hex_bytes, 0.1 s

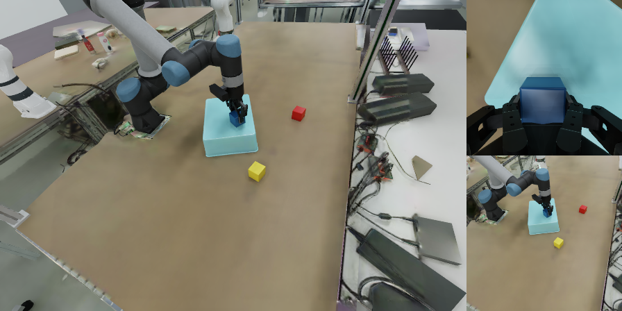R -39 522 666, 0 100 0, -56 1 83, 47. Camera 667, -8 76 65, 99 11 0

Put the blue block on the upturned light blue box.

8008008007F38028000FA
